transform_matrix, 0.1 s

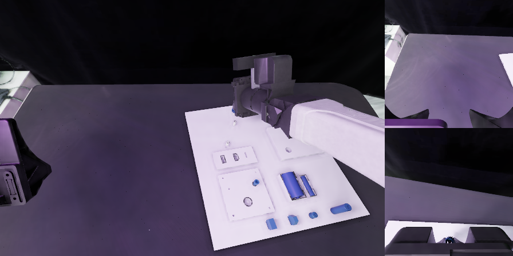R 565 -162 53, 78 12 -61, 15 -99 0, 12. L 332 256 214, 74 2 -68, 1 -100 -2, 73. Camera 215 6 491, 55 -5 -84, -8 -100 1
right matrix: 0.606 0.154 0.781 0.565 0.094 -0.988 0.122 -0.162 0.790 0.000 -0.613 0.053; gripper: 0.012
left matrix: 0.677 0.011 0.736 0.332 -0.009 -1.000 0.024 0.256 0.736 -0.023 -0.676 0.214; gripper: 0.073

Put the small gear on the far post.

right matrix: 0.611 0.171 0.773 0.566 0.118 -0.985 0.125 -0.163 0.783 0.014 -0.622 0.042; gripper: 0.000
left matrix: 0.678 0.012 0.735 0.332 -0.009 -1.000 0.026 0.256 0.735 -0.024 -0.678 0.214; gripper: 0.074
